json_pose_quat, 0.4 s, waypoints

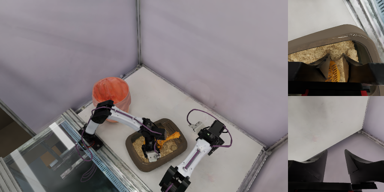R 406 -336 215, 47 -2 -88, 87 -19 46, 51. L 167 -88 68, -38 -48 -79, -82 57 5, 37. Camera -155 -346 1200, 44 42 -79, 69 -72 0
{"right": {"position": [0.406, -0.336, 0.215], "rotation": [0.160, 0.751, 0.615, 0.179], "gripper": 0.051}, "left": {"position": [0.167, -0.088, 0.068], "rotation": [0.295, 0.444, -0.836, 0.129], "gripper": 0.037}}

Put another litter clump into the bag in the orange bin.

{"right": {"position": [0.407, -0.336, 0.215], "rotation": [0.157, 0.750, 0.616, 0.182]}, "left": {"position": [0.167, -0.090, 0.094], "rotation": [0.293, 0.437, -0.837, 0.146], "gripper": 0.031}}
